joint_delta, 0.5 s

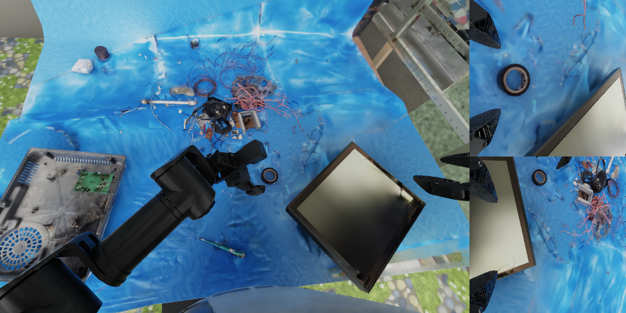R joints 27 -25 -46 -147 33 70 97, 270 -451 291, 53 19 -83, 39 -92 4, 92. L joints -16 15 -48 -95 -9 39 -40, 356 -125 48, 13 -71 -69, -98 -18 1, 84. Camera 148 42 679, 40 -12 -91, -9 -99 9

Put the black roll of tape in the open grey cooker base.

L473474467556523483535501
